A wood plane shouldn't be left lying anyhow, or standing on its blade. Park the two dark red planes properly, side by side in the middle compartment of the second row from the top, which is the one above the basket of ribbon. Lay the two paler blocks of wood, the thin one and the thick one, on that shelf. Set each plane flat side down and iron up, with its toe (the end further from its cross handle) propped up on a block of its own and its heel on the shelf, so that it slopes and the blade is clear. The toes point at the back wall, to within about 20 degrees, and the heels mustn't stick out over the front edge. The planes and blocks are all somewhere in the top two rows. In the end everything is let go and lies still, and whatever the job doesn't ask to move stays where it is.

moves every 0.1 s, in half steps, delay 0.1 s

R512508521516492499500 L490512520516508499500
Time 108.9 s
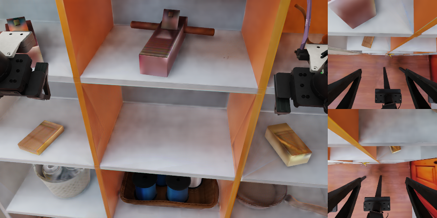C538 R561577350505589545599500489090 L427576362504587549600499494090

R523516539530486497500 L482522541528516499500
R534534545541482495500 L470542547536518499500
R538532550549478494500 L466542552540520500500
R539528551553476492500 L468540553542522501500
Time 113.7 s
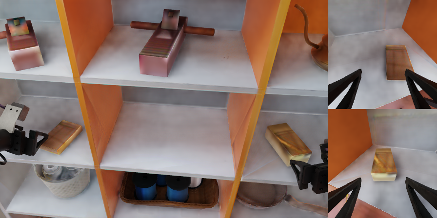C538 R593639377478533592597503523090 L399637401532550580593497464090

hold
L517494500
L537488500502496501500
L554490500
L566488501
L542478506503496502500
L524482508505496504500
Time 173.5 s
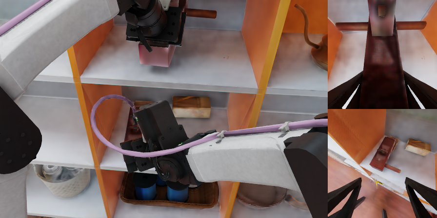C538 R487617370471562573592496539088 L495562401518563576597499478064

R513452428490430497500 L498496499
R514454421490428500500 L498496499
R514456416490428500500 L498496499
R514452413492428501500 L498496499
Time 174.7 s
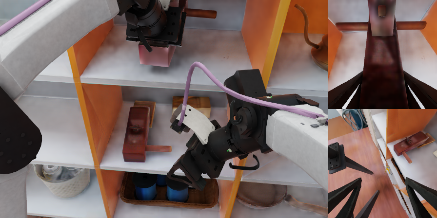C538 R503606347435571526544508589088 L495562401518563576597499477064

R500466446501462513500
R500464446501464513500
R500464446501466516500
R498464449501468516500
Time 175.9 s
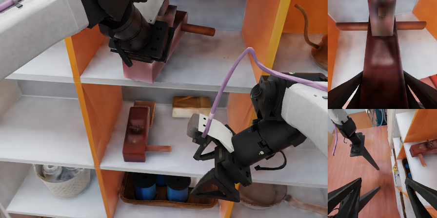C538 R509603335428570503515511598088 L489564386525566571594502465064

R491470481503490512500 L475510449495518504490
R493470482504492511500 L465524432490522507490
R492470484502492511500 L471520441489518504490
R489472484502494511500 L471516434489520504490
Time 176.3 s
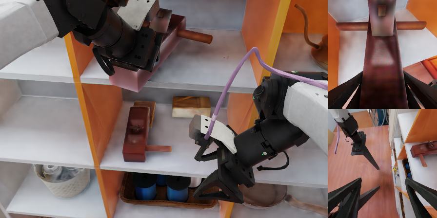C538 R510602334428570502513510599088 L484564378530566569591503458064

R488472486502494511500 L471516431489522504490
R488474486502496511500 L465524420486526505490
R488474486500496510500 L473526435485520507490
R488476489500498510500 L475526432485522507490
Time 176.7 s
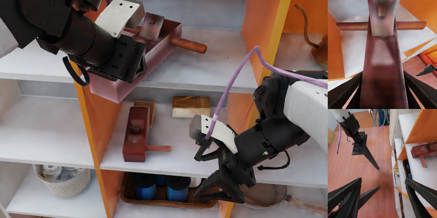C538 R510602333428569501511510599088 L479563369535566566587503451064

R492482491501498508500 L479528430484524505490
R495488494 L472534420482528504490
R498494496 L479532435482522504490
L481530429482524504490
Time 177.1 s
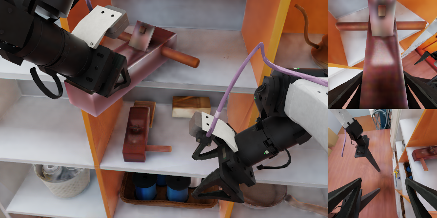C538 R509599332425566500509511599088 L472563358539568562582505443064

L485530427483528503490
L481536414480532503490
L488536429479526502490
L490536426479530502490
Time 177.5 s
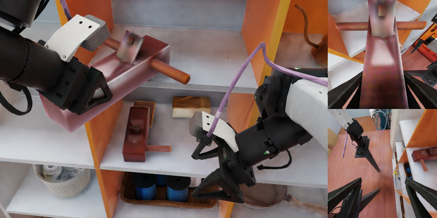C538 R508599332424565500509510599088 L466563347543568559577506437064

L494542424478534499490
L492546417477534501490
L492562412478540499490
L500572413480546497490
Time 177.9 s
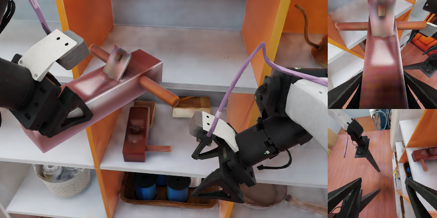C538 R508599332424565500509510599088 L461565338546569555571508430064

L513596438478550496490
L529606457476554495490
L540590472477552491490
L546584482474550488490
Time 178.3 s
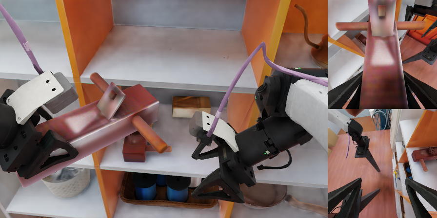C538 R508599332424565500509510599088 L457578330549573547560510421064

L548578488476548485490
L550574490474546481490
L549582487473546480490
L550582482471548479490
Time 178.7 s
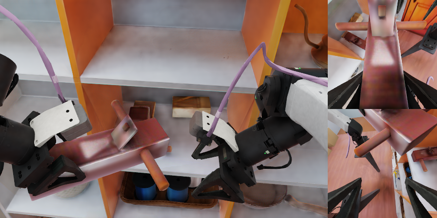C538 R508599332424565500509510599088 L459591331553578535546509411064

L549566477472542477490
L556564474471544476490
L563566472469548472490
L560550469469540472490
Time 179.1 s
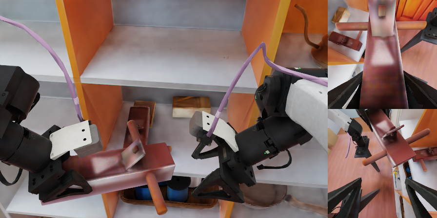C538 R508599332424565501509510599088 L460603334554581524531507405064

L564550463464540471490
L566538461465538470490
L565536459463536470490
L563534455461534472490
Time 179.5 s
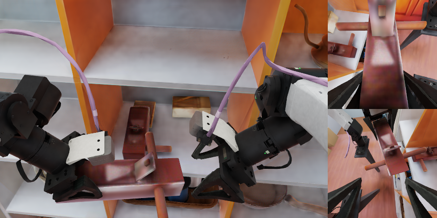C538 R508599332424565501509510599088 L465611337557581514515506401064

L558524451463530473490
L557518450461528472490
L552514446459524472490
L544510440457518474490
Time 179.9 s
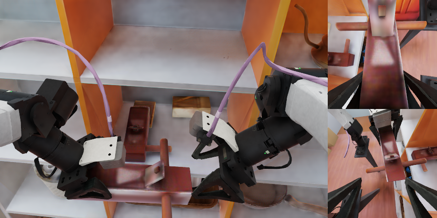C538 R509599332425566501509510599088 L469616340558581508503508400064

L541508438456516475490
L540508435456516475490
L540512432454516478490
L538514431454516478490
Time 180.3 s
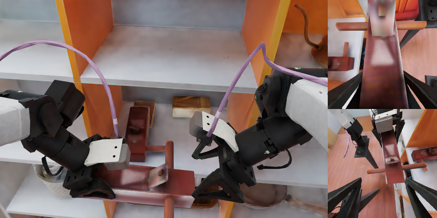C538 R509599332425566500509510599088 L471618341558581506497509400064

L534510430454514478490
L529506430453510480490
L528504429453508480490
L526502427451508479490
